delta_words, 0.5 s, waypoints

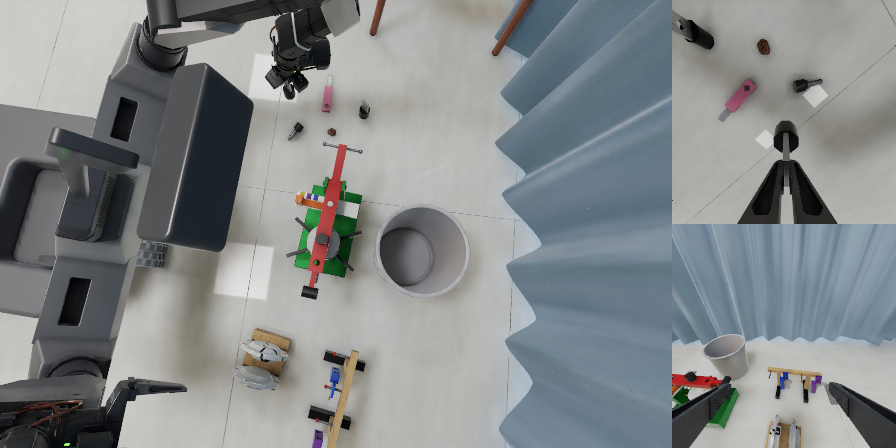R -246 560 -211, 83 55 -11, -13 0 -99, 94. L -141 911 568, -17 96 21, -77 0 -64, 6. Camera 1080, 0 99 16, 100 0 0

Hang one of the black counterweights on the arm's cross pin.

L right 48 up 100 near 153 cw 34 close 6
